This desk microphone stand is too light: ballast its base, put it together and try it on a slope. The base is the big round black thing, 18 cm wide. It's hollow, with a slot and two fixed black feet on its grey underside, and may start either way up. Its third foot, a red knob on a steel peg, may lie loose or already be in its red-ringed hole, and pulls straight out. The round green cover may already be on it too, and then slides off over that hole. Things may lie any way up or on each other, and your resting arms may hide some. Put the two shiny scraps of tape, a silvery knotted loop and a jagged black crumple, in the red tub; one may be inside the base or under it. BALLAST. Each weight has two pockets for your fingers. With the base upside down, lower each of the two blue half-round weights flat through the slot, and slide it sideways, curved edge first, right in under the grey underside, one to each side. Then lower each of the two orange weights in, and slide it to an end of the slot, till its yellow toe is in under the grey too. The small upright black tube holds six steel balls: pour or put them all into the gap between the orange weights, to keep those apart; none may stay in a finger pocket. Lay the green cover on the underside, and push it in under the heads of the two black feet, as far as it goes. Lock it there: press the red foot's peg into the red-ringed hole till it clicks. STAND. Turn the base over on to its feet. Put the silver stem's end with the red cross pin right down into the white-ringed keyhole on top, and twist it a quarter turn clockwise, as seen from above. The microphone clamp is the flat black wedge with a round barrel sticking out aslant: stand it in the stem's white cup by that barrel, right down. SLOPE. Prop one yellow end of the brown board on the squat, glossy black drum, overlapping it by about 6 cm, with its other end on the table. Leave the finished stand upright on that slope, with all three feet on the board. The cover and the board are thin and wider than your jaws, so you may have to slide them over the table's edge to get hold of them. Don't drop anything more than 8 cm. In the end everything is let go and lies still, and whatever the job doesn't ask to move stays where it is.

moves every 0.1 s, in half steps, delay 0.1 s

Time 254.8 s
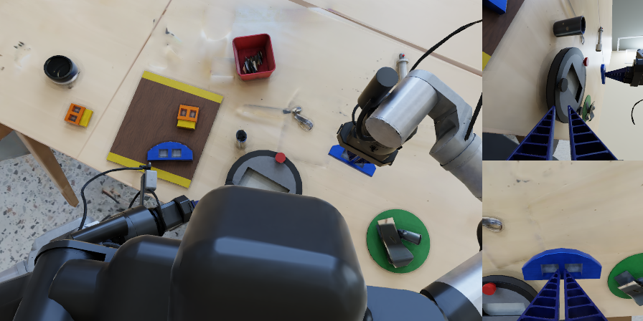C578 R556726298500600499588500452008e602653258 L480729281575553540552416513019e375663223

R434492481e481492528 L468512560499520530500
R436492481e479488532 L470508556498516532500
R434492481 L469502552500514534500
R431494479 L469498550498512532500
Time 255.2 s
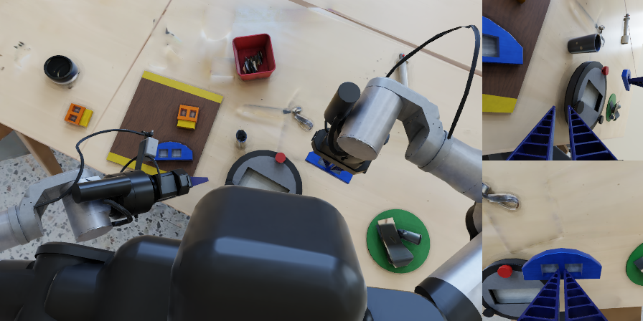C578 R542725294500600499587500451008e597653263 L472732292564571530573431507019e372658244

R434496481 L468496542496508533500
R436498481e464494536 L466498540498506536500
R436498481e462488538 L469496534498506534500
R436498481 L471494531498506532500
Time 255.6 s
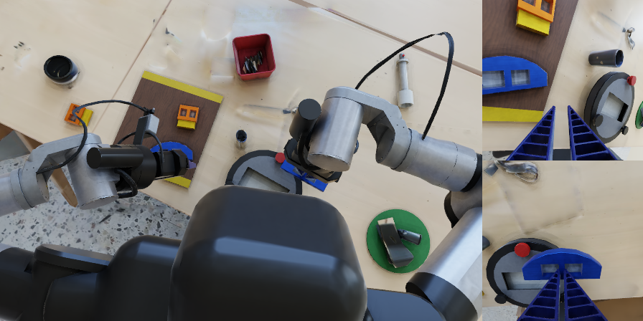C578 R528724290500600500587500451008e589655270 L465732299545586524588453504019e375656258

R433500479500500500494 L469498528496504535500
R436500481 L471498525496504535500
R463500490e472482523 L486498518498502518500
R469502495e478476521 L487498513498502516500
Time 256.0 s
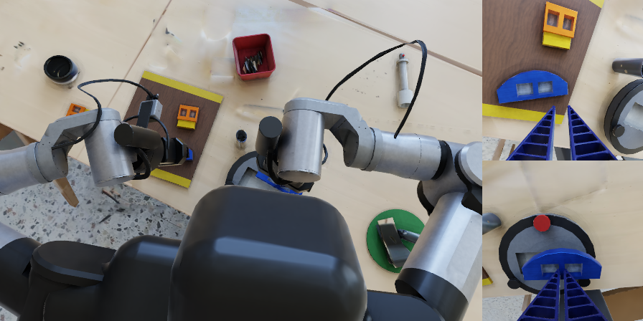C578 R515725285499600499587500451008e580656277 L459731304526594521596473502019e381658268

R467502494 L477504507496502523500
R461502490 L483500512498500520500
R478502498 L491500507499500512500
R490510501 L493500507499500508500
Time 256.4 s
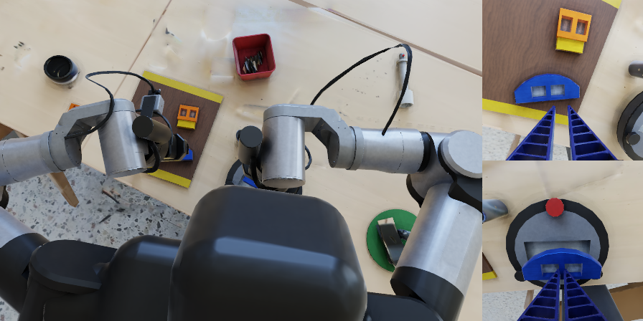C578 R509726283500600499587500451008e575654280 L455732305513597519599486502019e385660273

R494518501e494490505 L488502503499500512500
R494518499e496490504 L490502503499500510500
R498512502 L494502503499500508500
R496510502 L492502503499500508500
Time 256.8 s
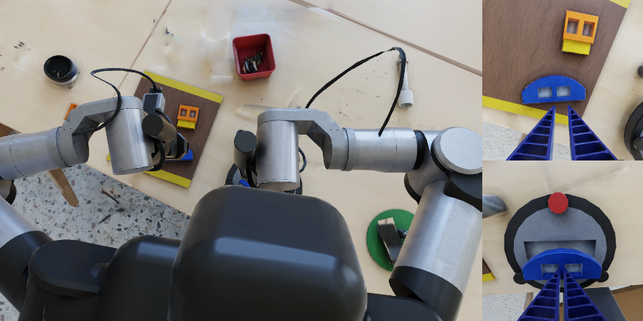C578 R508729283500600499587499451008e574654280 L453732306506598518600494502019e387660276

R494510501 L496500502
R496510502 L494500503501500506500
R496510502 L494502503499500506500
R496508500 L496502502499500506500e508486515
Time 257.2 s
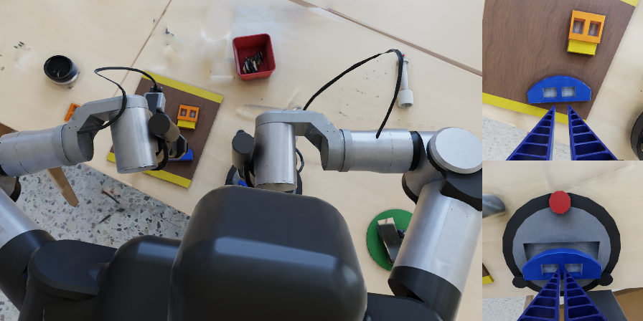C578 R508731283500600499587499451008e573655280 L452732306502598518600498501019e389660278

R498506500 L496500502e505482513
hold
hold
hold
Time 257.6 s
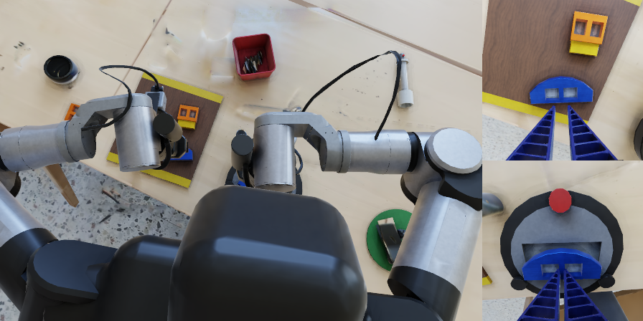C578 R507732282500600499587499451008e573656280 L451732306500598518600500501019e390659279

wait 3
R502498502
R504498502
R504502502
R502506500
R502510500
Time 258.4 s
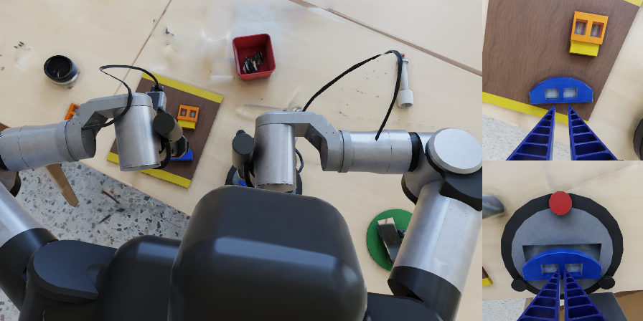C578 R508732283500600500587500451008e573656280 L451732306500598517600500501019e390659279

R502512500
R500512500
R500512498
R500512498
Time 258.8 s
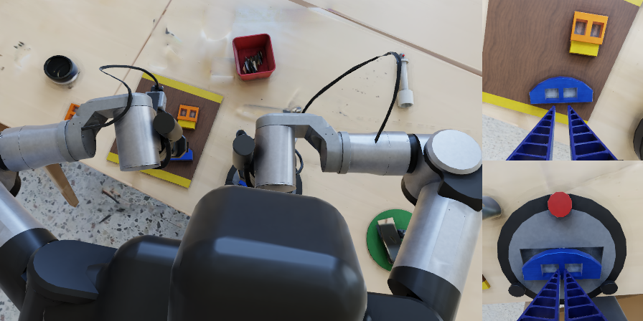C578 R508735283500600500587500451008e573657280 L451732306500598517600500501019e390659279

R500514498
R500508498
R502508498
R500510500
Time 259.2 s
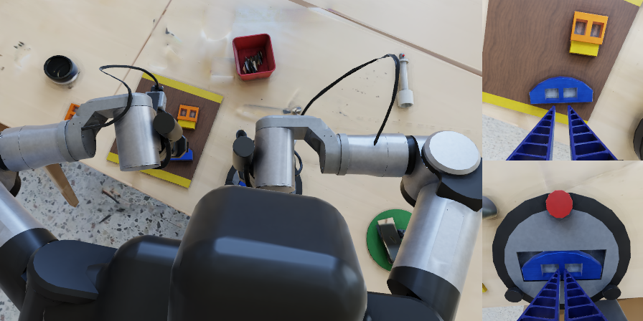C578 R508737283500600500587500451008e573658279 L451732306500598517600500501019e390659279

R500512498
R500508498
R500504498
R500500500
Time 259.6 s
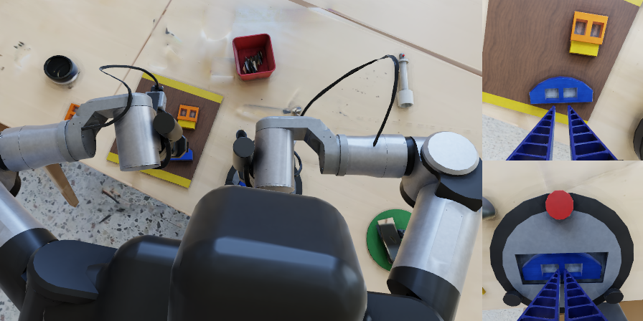C578 R508738283500600500587500451008e573658279 L451732306500598517600500501019e390659279

hold
R500498500
hold
R500498498500500500514
R502498496498500500514
R509498509498500500510
R515498525
R518498532
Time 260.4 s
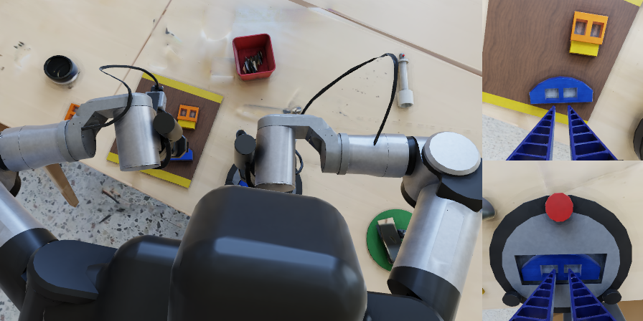C578 R509738285500600499587499451020e574658279 L451732306500598517600500501019e390659279

R518498532
R507484511
R495468490
R488476479502498502521
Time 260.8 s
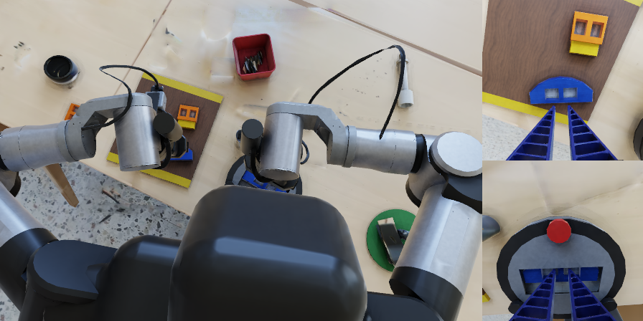C578 R511735287500600499587499450020e575656279 L451732306500598517600500501019e390659279

R488492481502500500521
R492498483500500500511
R492500485
R495500487
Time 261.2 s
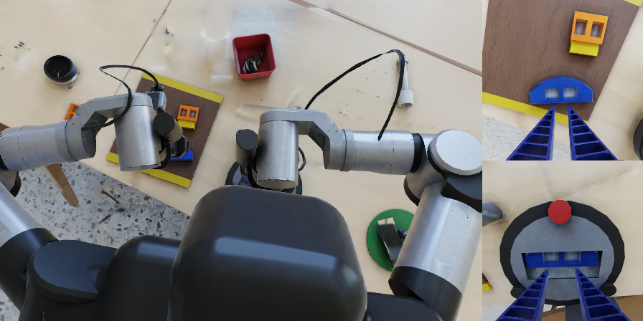C578 R508734284500600500587500450040e574656280 L451732306500598517600500501019e390659279

R494500485
R495500487
R495500487
R497500490
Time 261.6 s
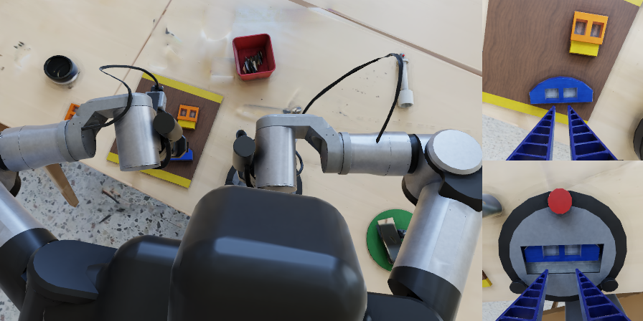C578 R507734282499600500587500450040e573656280 L451732306500598517600500501019e390659279

R499500494
hold
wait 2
R502516498502498498500
R504530498
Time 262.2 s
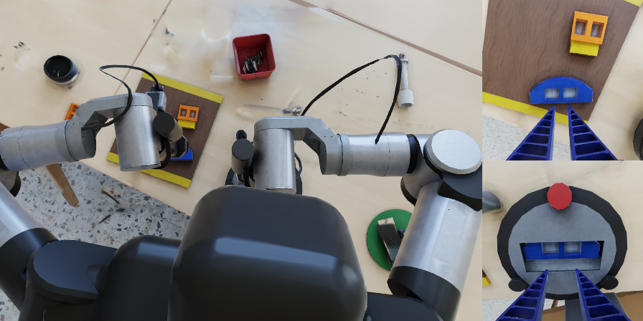C578 R507735282500600501587500451040e573657280 L451732306500598517600500501019e390659279

R509524507506500495500
R515512523513502491500
R515504525517500490500
R512500521515498492500
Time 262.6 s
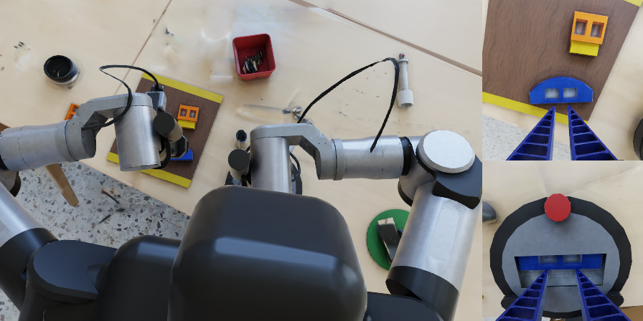C578 R510738286506599510587500450040e571658280 L451732306500598517600500501019e390659279

R510500517511500493500
R505500510506500495500
R505498508506500497500
R507498511508500495500
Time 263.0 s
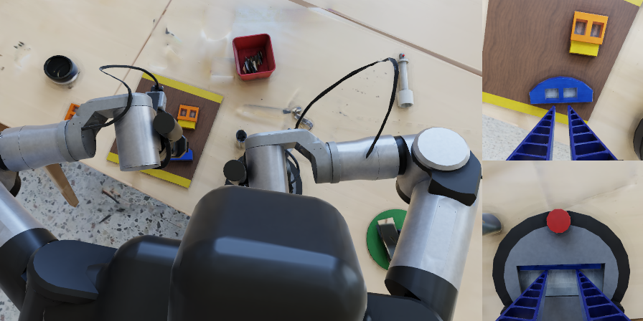C578 R511738288509598516587500450040e570657281 L451732306500598517600500501019e390659279

R507498511508498495500
R505500511508500495500e491482509
R507500511508500495500e491480509
R505498510506498497500
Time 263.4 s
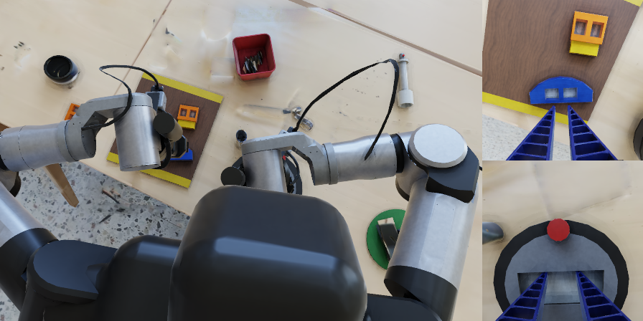C578 R512738290512597520587500450040e569656282 L451732306500598517600500501019e390659279

R503498506
hold
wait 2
L500516500
L500530502
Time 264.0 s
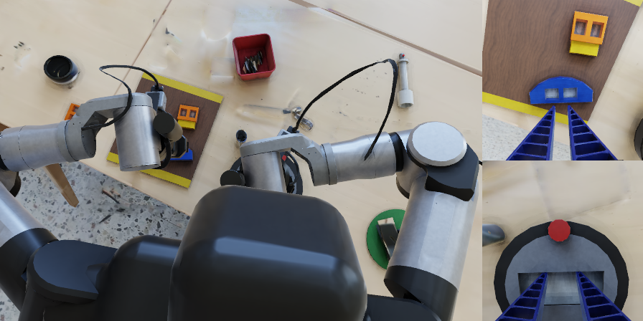C578 R512738290512597521587500451040e569655282 L451733307500598518600500501019e390659279

L500532498498498500500
L498522498
L500518500
L500518500
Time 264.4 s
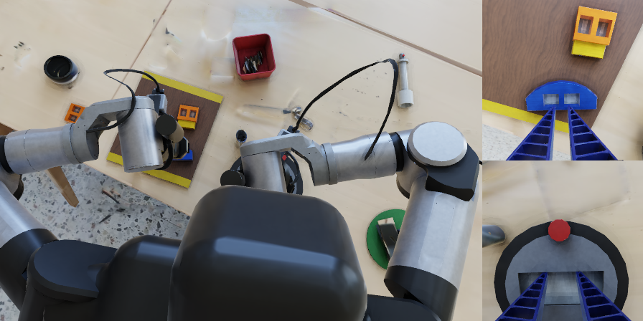C578 R512738290512597521587500451040e569655282 L451738307499598517600500503019e390661278

L500516498
L500512498
L502512500
L502512500
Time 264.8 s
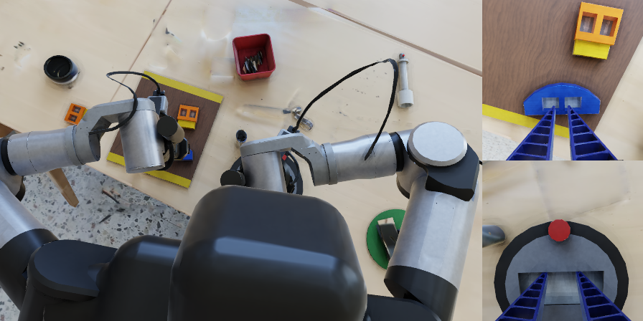C578 R513738290512597521587500451040e569655282 L451741307499599517600500503019e390662278

L500512498
L500510498
L502506498500500500482
L502504500500500500482
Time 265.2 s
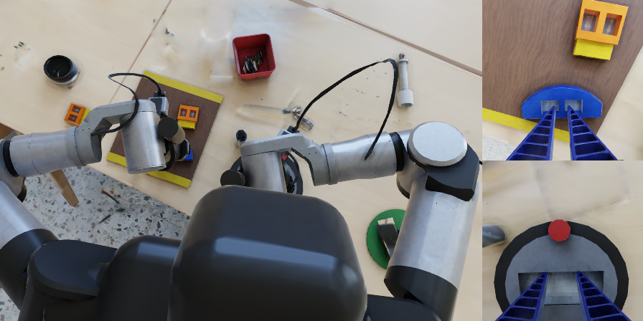C578 R513738290512597521587500451040e569655282 L451742307499599517600500503008e391663278

L500502500500500500493
L500502498500500500493
L500502498500500500493
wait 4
L500502500512500501514
L500502500524500501507
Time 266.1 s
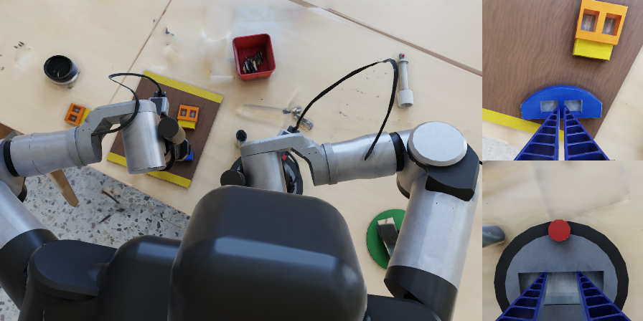C578 R513738290512597521587500451040e569655282 L451742308499598522600500503011e390664277

L503502490526502499500
L501500490524502499500
L501502490512502501486
L501502492502502502486
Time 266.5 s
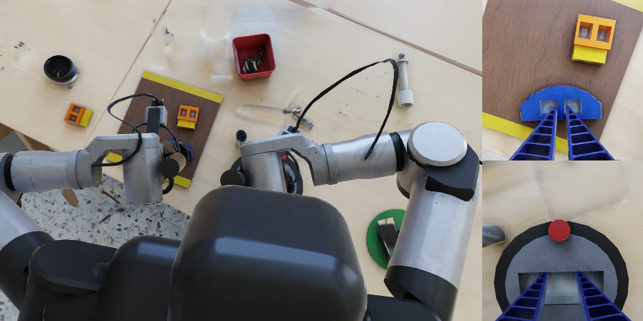C578 R513738290512597521587500451040e569655282 L451742307499593537600500503008e389666274

L502500496500500500493
L502500496500500500493
L502500498500502500493
hold
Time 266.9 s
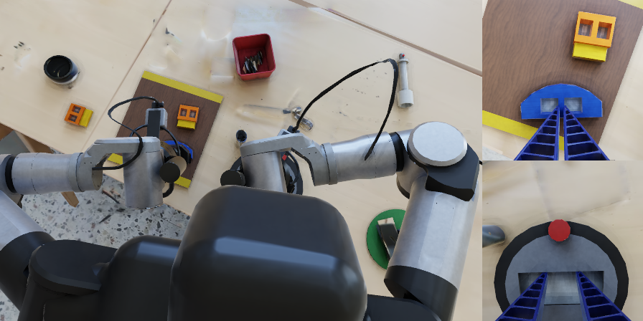C578 R513738290512597521587500451040e569654282 L451742307499593538600500503008e389666274

hold
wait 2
R493474491
R488446481
R495446494502494504500 L502470500498498500493
